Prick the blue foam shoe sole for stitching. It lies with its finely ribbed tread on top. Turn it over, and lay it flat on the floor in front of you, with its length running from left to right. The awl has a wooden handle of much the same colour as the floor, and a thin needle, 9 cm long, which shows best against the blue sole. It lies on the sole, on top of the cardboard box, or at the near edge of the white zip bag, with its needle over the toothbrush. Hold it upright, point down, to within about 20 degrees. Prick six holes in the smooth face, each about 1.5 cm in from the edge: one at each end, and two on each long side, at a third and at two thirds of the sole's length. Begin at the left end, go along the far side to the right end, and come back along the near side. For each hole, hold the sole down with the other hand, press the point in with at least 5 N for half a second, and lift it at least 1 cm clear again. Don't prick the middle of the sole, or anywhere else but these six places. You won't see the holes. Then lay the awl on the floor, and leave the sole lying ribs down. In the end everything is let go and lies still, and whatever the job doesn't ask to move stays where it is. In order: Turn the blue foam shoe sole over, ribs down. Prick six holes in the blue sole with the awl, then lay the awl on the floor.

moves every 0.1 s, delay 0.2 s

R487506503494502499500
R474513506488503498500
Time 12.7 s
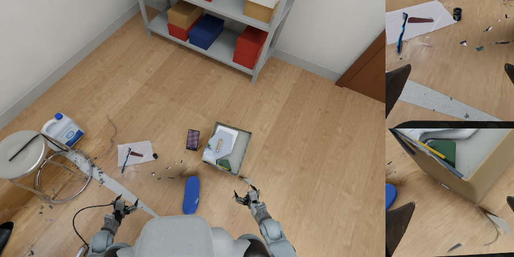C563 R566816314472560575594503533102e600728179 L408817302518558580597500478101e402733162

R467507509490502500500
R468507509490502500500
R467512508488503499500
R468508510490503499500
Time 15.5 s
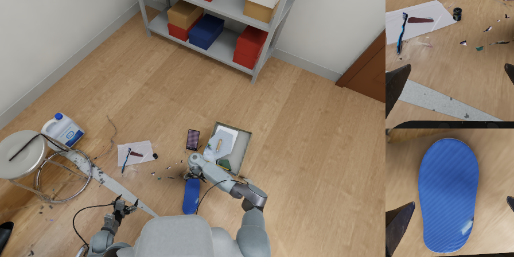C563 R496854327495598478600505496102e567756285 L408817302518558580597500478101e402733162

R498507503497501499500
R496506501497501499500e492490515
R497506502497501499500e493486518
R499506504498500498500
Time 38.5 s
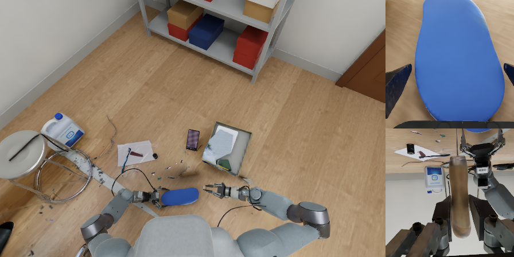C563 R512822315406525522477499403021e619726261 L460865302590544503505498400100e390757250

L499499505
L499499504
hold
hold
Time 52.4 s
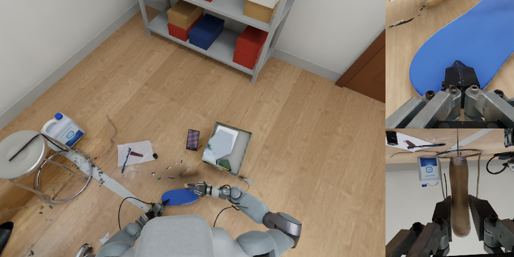C563 R487829317403515522478497403021e601753251 L458865301563543565572500430000e387756211

R524501496502500503490 L499504496
R516501496e499504487 L499504496
R507504501e492509487 L499504496
R499507502 L499504496
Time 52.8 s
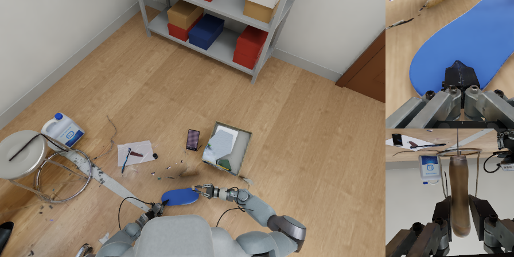C563 R497830315403512521478498402021e602753247 L458865301563543565572500430000e387756211

R496507502 L499504496
R498504502 L499504496
R499502500 L499504496
R500501498 L499504496
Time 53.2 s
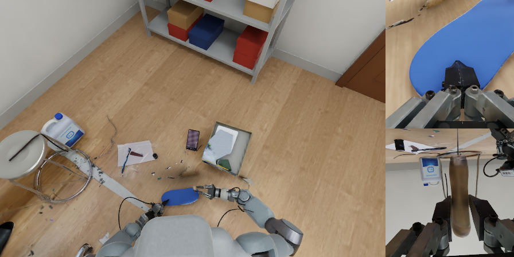C563 R497834316403512522478498403021e599757244 L458865301563543565572500430000e387756211

R500502498 L499504496
R500503497 L499504496
R500505497 L499504495
R501504497 L499504496
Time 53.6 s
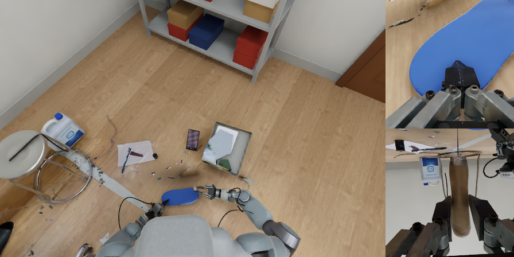C563 R498835315403511522478498403021e596759241 L458865301563543565572500430000e387756211

R501504497 L499504496
R501504497 L499504496
R501504497 L499504495
R501504497 L499504495
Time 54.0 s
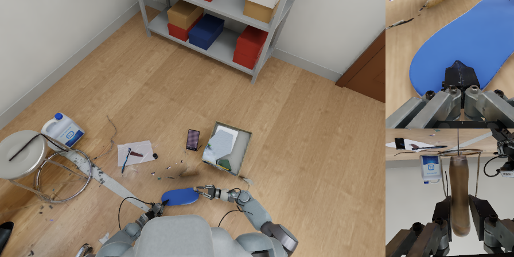C563 R497835315403510522477499403021e595760239 L458865301563543565572500430000e387756211

R501504497 L499504496
R501504497 L499504496
R501504497 L499504496
R501504497 L499504496
R501504497 L499504496
R501504497 L499504495
R501504497 L499504495
R501504497 L499504496
R501504497 L499504496
R501504497 L499504495
R500499498 L499504495
R499494500 L499504496
R499483499 L499504495
R498473500 L499504495
R484476492 L499504496
R471485484 L499504495
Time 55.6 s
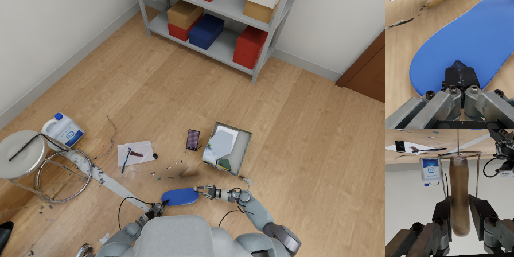C563 R498832315403513522477497403021e597759237 L458865301563543565572500430000e387756211

R466491477e494505484 L499504495
R466494479 L499504496
R467496481 L499504496
R468497481501500501490 L499504495
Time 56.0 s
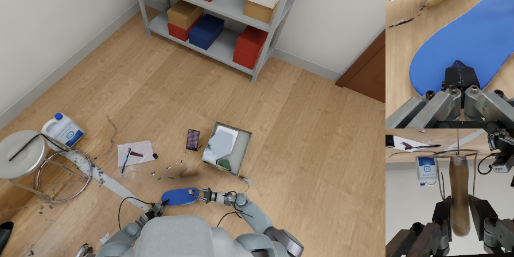C563 R488830307403513522478498403021e597759233 L458865301563543565572500430000e387756211

R479501489 L499504495
R490504497e497503508 L499504496
R497506502e500501512 L499504496
R499504502 L499504495
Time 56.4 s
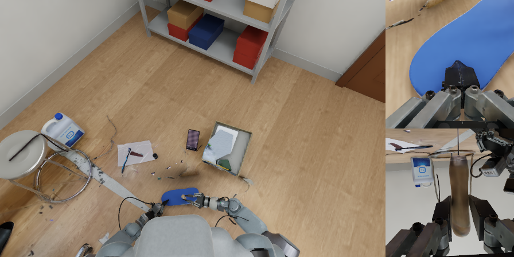C563 R480833302403513522478497403021e594761231 L458865301563543565572500430000e387756211

R501505501 L499504495
R503508499 L499504496
R502506499 L499504496
R502505499e502499504 L499504495
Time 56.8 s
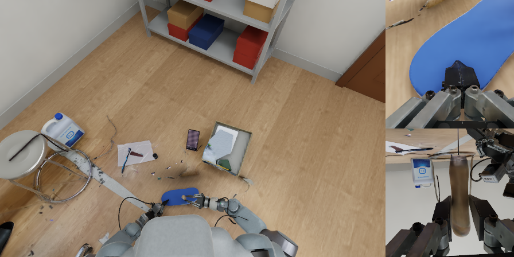C563 R481835302403511522478498402021e594761233 L458865301563543565572500430000e387756211

R502505499e503498504 L499504495
R503505498 L499504496
R503504498 L499504496
R503504498 L499504495
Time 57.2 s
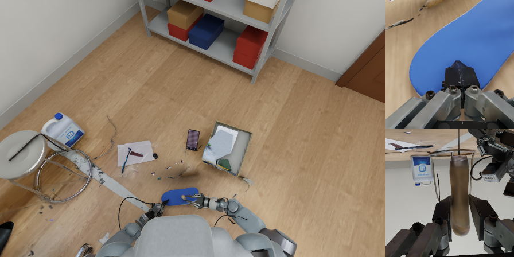C563 R480835302403511522478499403021e593761234 L458865301563543565572500430000e387756211

R503505498 L499504495
R503505498 L499504496
R502499500 L499504496
R501494501 L499504495
R500483501 L499504495
R499473500 L499504496
R482475500 L499504496
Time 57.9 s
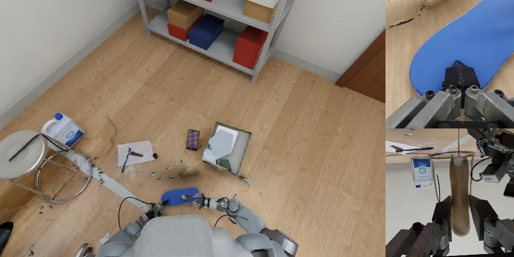C563 R481835302403514522478497403021e595760234 L458865301563543565572500430000e387756211

R466484500e494505507 L499504495
R457489498e488509511 L499504495
R472490499 L499504496
R473493500 L499504495
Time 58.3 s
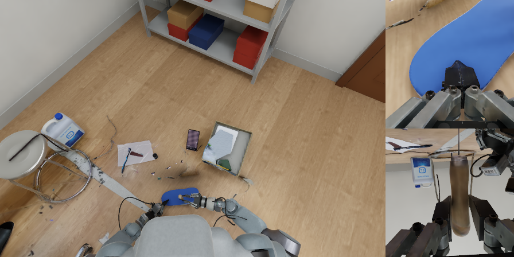C563 R472830301404514522477498403021e595760234 L458865301563543565572500430000e387756211

R470497501 L499504495
R467496500e488507515 L499504496
R475497501e493503519 L499504496
R485496501 L499504495
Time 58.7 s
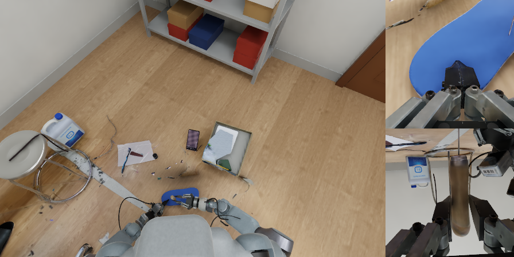C563 R462830301403513522477498403021e591763237 L458865301563543565572500430000e387756211

R492500501 L499504495
R496505502 L499504495
R497506502e497500515 L499504495
R497503501e500498518 L499504496
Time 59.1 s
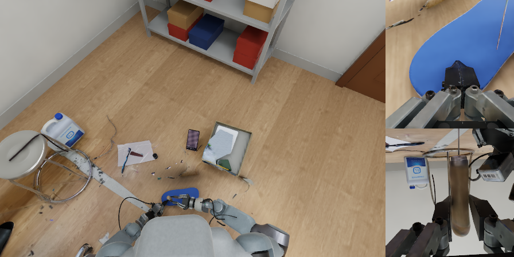C563 R459833301403513522477498403021e589764242 L458865301563543565572500430000e387756211

R499502501 L499504496
R501502500 L499504495
R501502500 L499504495
R501504500e500499509 L499504495
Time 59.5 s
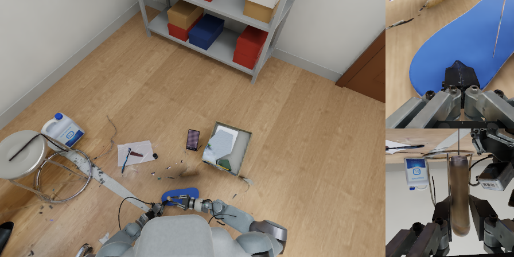C563 R459835300403512522478498402021e588764246 L458865301563543565572500430000e387756211

R502505500e501498511 L499504496
R503505499 L499504496
R503504499 L499504495
R503504499 L499504495
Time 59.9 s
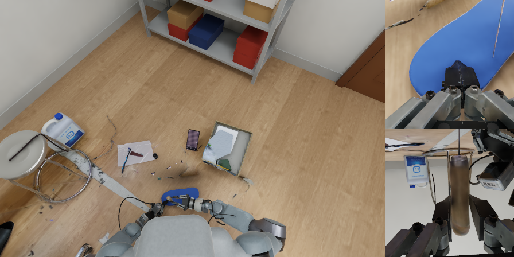C563 R458835300403511522478498402021e588763248 L458865301563543565572500430000e387756211

R503504499 L499504496
R503504499 L499504496
R503504499 L499504495
R503504499 L499504495
R503504499 L499504495
R503504499 L499504495
R503504499 L499504496
R503504499 L499504496
R503504499 L499504495
R503504499 L499504495
R503504499 L499504495
R503504499 L499504495
R502499500 L499504496
R500494501 L499504496
R500482501 L499504495
R499470501 L499504495
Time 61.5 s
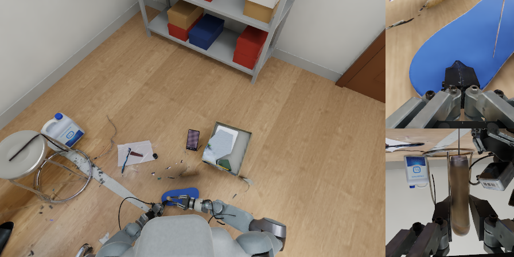C563 R459835300403512522478498403021e590762248 L458865301563543565572500430000e387756211

R512472503500500496490e529478508 L499496497
R524481505499500490490e536470512 L500489499
R524487505500499490490 L501487501
R519488504499498492490 L500479502
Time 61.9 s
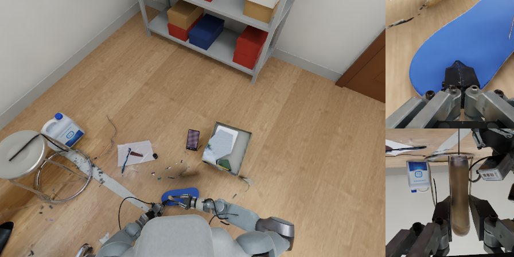C563 R467831301406524522477498403021e598756249 L458865300562545564572500430000e385754210

R524496504499499490490 L498472500
R526499506500499490490 L497473498e489485487
R524498506499499490490e517476514 L498474496501500498540e490485487
R526500507499499489490e516475516 L495474494501500498540
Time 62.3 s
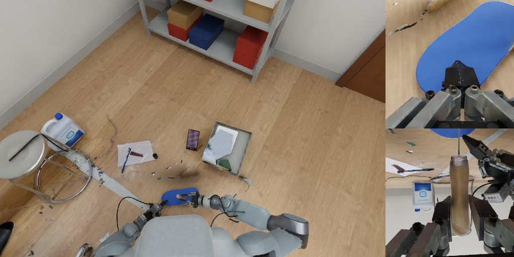C563 R478833303411540520478500402021e608746252 L456858299562546564572500430000e380749208

R524500507500498490490 L493476494501500499540
R523501505499498490490 L494477494501500499540
R525503505499499489490 L493476492501500499540
R523502505499499490490 L492478493501500499540
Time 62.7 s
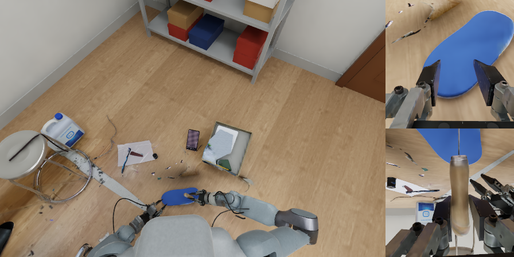C563 R491837305419556517479501402021e614737256 L453850295562546563572499430050e375742204

R522502504499498490490e507483511 L493477492502500499536
R525504506499498489490e506483513 L492476491502500499523
R524504506499499490490 L493479491501500499511
R523505505499499490490 L498486497e497491494
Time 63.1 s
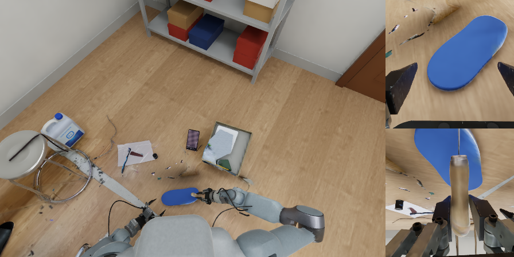C563 R504841307431571515480502402021e617732258 L448843291562546563572499430098e371735202

R525507504499498488490 L502492501e501499494
R522505506499498490490 L503494503
R521505506499499490490e500490514 L503495503
R526509506499499488490e499489517 L503495503
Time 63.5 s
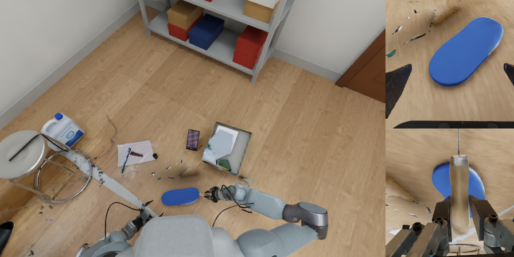C563 R516846308444582512482502402021e618727262 L447841289562546564572499430100e369732201

R524508507499498489490 L503495503
R523509507499498489490 L502496502
R524512507499498488490 L501497501
R521510505499499490490
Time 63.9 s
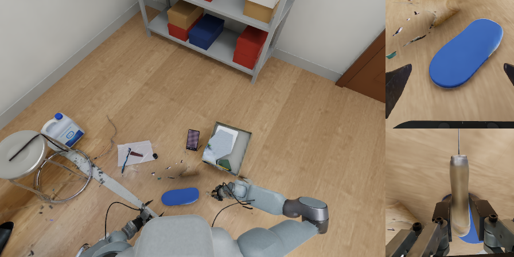C563 R529851310461592509483503402021e618725267 L447840290562545564572500430100e369732201

R521512506498499490490e492494522
R523515506498498488490e489494528
R522514509500498489490
R516516506499499490490
